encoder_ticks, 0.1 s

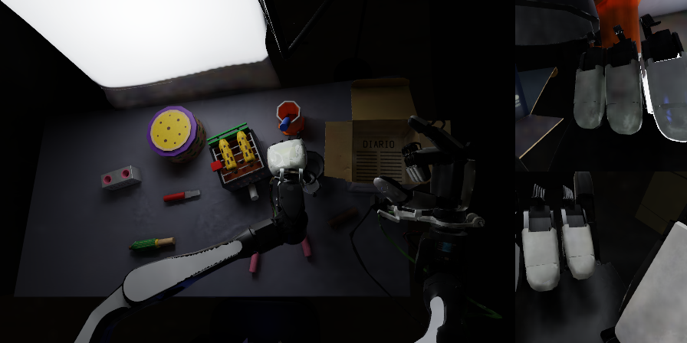R joints -89 -42 66 52 87 51, 459 -373 336, 34 54 77, -85 53 0, 88, tips 35 131 69, 39 14 77, 22 73 5, 37 71 -9, 48 71 -25. L joints 15 -139 119 -104 -67 136, 505 -213 55, 23 -73 -64, 95 31 -1, 81, tips 41 -125 73, 41 -19 78, 22 -72 11, 34 -72 -3, 47 -70 -18. Camera 312 -245 867, 22 19 -96, 0 -98 -20
1040,1574,2801,2642,3042,2623,88,35,131,69,39,14,77,22,73,5,37,71,-9,48,71,-25,2218,470,3398,868,1283,3590,81,41,-125,73,41,-19,78,22,-72,11,34,-72,-3,47,-70,-18

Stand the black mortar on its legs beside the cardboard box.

1040,1574,2801,2642,3042,2623,93,35,130,69,40,15,77,22,73,5,37,71,-9,48,71,-25,2230,463,3415,877,1296,3583,38,41,-125,73,41,-18,78,22,-72,11,34,-72,-3,47,-70,-18
